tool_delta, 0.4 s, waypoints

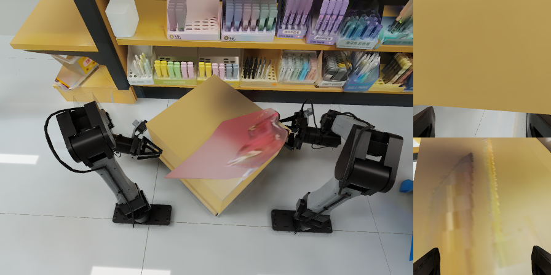R 243 694 430, -94 17 29, 13 98 -14, 72. L -178 742 367, 93 34 -9, 31 -91 -27, 72. Camera 857, 0 87 50, 100 0 0

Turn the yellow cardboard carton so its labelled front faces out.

R456511501497497519501 L539512505494511505499
